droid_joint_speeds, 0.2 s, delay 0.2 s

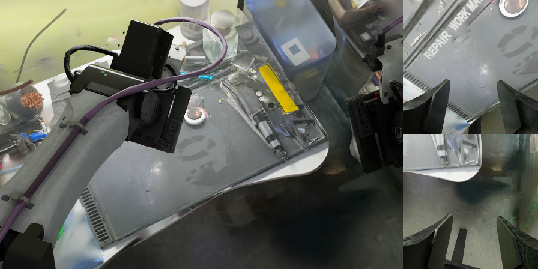R joints -2 70 63 -49 -9 -14, 285 -239 175, 55 15 -82, 26 -97 0, 59. L joints -25 108 83 -44 -3 1, 369 91 84, 34 -11 -93, -41 -91 -5, 64. Camera 53 35 806, 39 -4 -92, -11 -99 0

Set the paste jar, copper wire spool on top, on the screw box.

[0.00, 0.00, 0.00, 0.00, 0.00, 0.00, 0.31, -0.15, 0.24, 0.22, 0.14, -0.15, -0.28, 0.26]
